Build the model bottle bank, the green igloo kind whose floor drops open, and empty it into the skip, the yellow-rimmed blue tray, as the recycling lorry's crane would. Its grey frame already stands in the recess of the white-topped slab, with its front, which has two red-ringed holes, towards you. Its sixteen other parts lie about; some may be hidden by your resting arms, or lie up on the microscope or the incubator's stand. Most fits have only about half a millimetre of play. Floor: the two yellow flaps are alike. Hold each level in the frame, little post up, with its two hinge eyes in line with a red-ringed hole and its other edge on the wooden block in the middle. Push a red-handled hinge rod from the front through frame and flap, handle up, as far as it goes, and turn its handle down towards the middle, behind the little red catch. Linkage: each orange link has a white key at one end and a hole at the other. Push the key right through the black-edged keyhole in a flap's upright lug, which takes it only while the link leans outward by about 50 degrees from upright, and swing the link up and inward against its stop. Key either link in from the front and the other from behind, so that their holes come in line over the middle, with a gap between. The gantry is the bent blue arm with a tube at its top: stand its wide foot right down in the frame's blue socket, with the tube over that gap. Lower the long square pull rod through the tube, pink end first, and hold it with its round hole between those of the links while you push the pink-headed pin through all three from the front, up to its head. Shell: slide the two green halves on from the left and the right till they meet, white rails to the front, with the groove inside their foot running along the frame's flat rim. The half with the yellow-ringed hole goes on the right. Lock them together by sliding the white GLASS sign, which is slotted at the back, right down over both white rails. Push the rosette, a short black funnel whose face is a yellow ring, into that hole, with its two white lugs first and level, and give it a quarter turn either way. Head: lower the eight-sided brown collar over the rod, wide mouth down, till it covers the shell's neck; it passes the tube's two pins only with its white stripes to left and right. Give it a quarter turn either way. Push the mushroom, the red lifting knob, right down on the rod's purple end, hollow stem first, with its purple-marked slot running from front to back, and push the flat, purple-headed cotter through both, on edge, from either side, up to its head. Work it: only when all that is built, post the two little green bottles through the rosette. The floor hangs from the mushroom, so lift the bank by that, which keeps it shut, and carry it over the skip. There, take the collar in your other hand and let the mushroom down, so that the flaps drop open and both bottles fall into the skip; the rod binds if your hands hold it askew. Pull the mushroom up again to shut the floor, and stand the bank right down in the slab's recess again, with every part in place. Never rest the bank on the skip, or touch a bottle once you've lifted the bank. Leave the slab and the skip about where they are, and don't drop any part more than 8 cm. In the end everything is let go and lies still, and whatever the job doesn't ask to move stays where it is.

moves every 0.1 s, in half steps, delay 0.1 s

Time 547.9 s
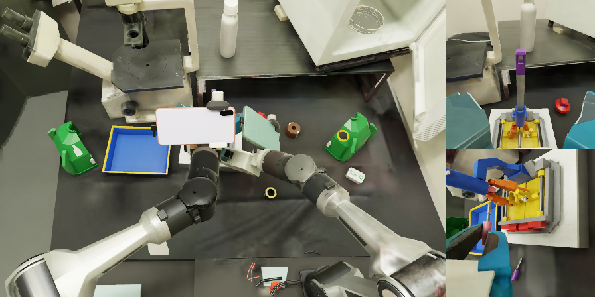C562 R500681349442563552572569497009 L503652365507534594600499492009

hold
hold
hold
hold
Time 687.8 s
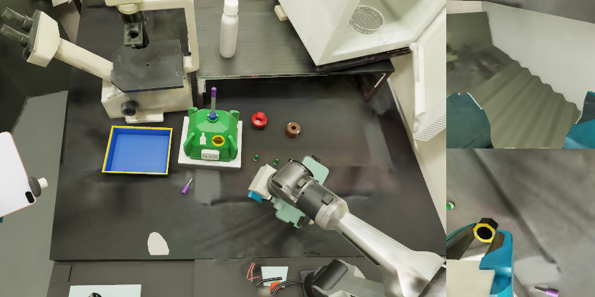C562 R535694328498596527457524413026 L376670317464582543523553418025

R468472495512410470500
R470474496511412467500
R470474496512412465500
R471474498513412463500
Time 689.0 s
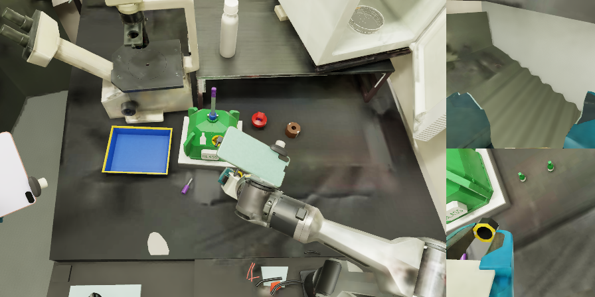C562 R517682330503586551591519462026 L376670317464582543523553418025

R452464555545450450500
R451458564550464460500
R462460559546482479500
R472462549539494494500
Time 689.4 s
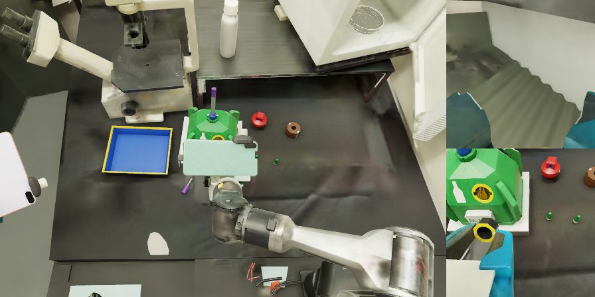C562 R508677338503570571600501494026 L376670317464582543523553418025

R488482535523502500500
R498502527510502499500
R503514523
R505518522
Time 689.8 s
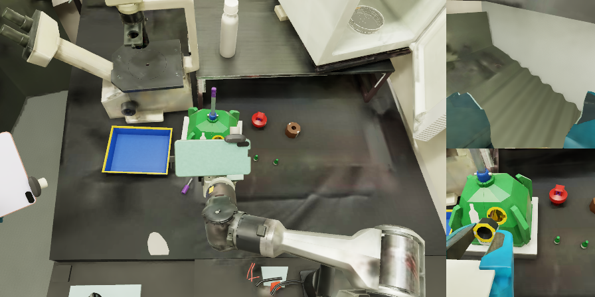C562 R505673343502560580600502496026 L376670317464582543523553418025

R506516518
R505512510
R504510505
R504508505
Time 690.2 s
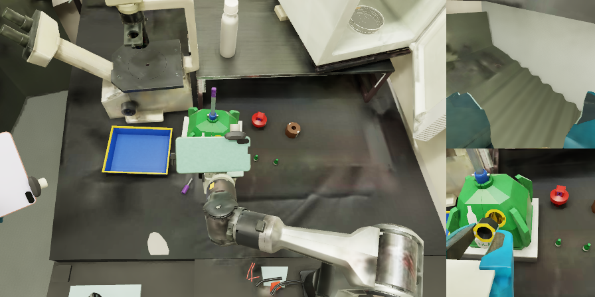C562 R505674345501561580600502496026 L376670317464582543523553418025

R504508505
R504508505
R504508505
R504508505
R505506503
R503502502
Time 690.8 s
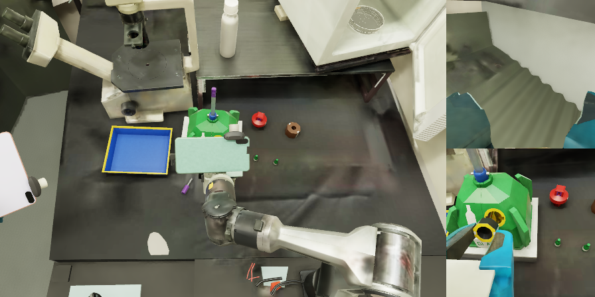C562 R505675345502561579600501496026 L376670317464582543523553418025

R503500502
R503500502
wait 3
R504502505
R504504509
R503506511
R500506512
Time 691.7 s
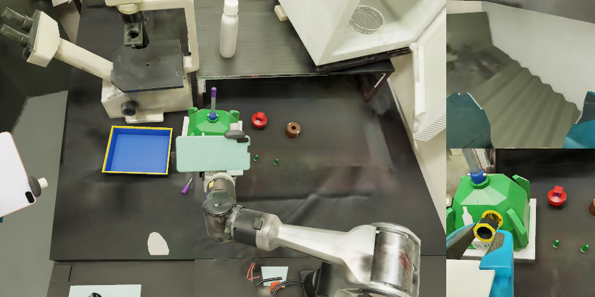C562 R506675347503560580600500495026 L376670317464582543523553418025

R499506509
R499506509
R499506506
R499506506
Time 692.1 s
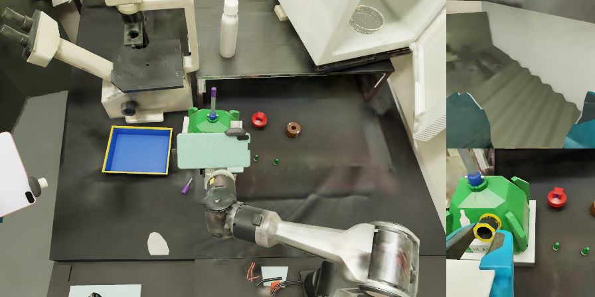C562 R506676349503560580600501495026 L376670317464582543523553418025

R498506503
R497504501
R498504499
hold
